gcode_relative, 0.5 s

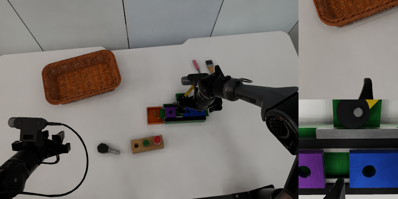R 330 -177 67, -1 -1 -100, -7 -100 1, 98. L 268 286 205, 60 -13 -79, -19 -98 1, 39. Camera 76 34 846, 38 -6 -92, -14 -99 0

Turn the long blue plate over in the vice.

T1 G91 G1 X0.2 Y-0.8 Z-17.2 A0.0 B0.0 C0.0 S99.5
T2 G91 G1 X0.0 Y0.0 Z0.0 A0.0 B0.0 C0.0 S40.1
